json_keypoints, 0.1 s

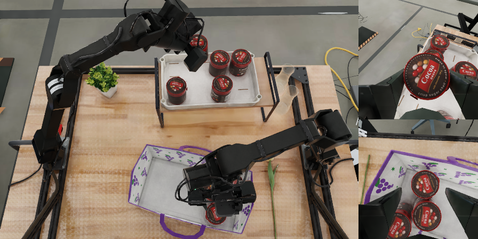R -180 -106 121, -41 -2 -91, -5 100 0, 74. L 272 -39 292, 36 -64 -68, -87 -50 1, 65. Camera -301 1 1025, 41 1 -91, 1 -100 -1
{"right": {"points": [-130.7, -103.5, 230.6, -177.4, -153.0, 121.1, -182.4, -58.9, 121.2]}, "left": {"points": [229.1, 36.9, 374.3, 235.1, -60.5, 292.6, 308.8, -18.2, 291.8]}}

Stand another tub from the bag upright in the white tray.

{"right": {"points": [-145.2, -92.8, 222.6, -188.8, -145.6, 113.3, -200.9, -51.8, 113.7]}, "left": {"points": [229.0, 36.9, 374.4, 240.8, -57.2, 292.6, 302.9, -21.6, 291.9]}}
